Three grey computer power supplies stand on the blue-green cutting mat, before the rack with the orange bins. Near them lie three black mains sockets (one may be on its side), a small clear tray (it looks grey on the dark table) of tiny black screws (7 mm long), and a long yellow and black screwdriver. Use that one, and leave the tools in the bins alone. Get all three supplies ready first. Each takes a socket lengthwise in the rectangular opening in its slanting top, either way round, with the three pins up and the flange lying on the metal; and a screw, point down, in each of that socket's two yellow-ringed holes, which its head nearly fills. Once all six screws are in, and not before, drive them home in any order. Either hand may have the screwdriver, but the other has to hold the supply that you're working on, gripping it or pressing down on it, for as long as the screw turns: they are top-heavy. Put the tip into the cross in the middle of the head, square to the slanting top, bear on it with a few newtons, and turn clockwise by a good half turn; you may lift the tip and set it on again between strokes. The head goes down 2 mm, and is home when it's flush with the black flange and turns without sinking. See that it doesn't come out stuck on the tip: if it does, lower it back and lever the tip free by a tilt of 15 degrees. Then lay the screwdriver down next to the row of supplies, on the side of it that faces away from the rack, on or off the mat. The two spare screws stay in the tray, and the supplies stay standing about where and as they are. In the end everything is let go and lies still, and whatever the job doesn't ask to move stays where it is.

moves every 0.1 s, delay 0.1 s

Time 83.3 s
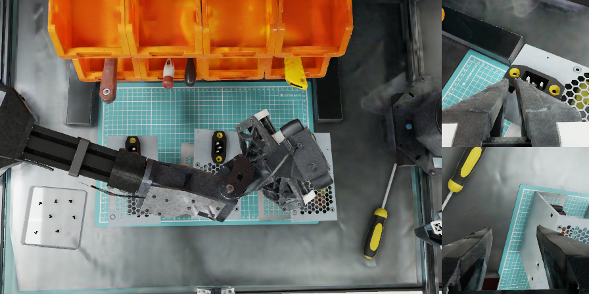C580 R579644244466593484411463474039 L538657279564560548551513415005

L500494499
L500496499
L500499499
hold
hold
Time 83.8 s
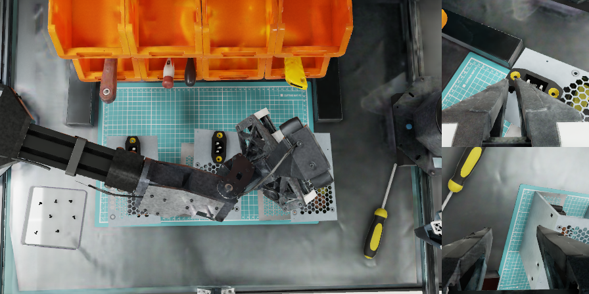C580 R579644244466593484411463474039 L538656279565559548552512415005

hold
L505500502
L508502503
L510505505
L509510506501501501500
L508515508
L507518509
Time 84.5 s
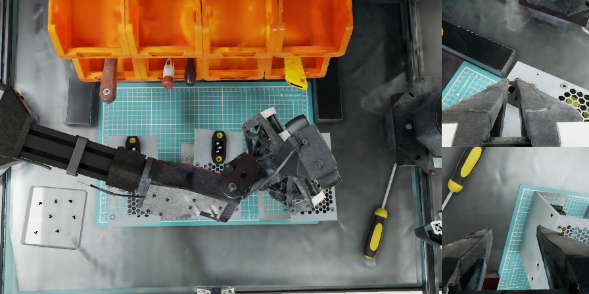C580 R579644244466593484411463474039 L542652279568557546551508414005

L507520510502500503500
L506521509502500503500
L504519507502500503500
L502516506502499503500
L501515506502499503500
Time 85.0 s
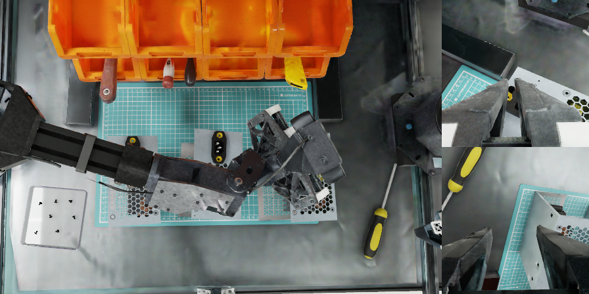C580 R579644244466593484411463474039 L543654280568557546551509414005

L501515506502500503500
L501514506502500503500
L500511504
L500508504
L500504502
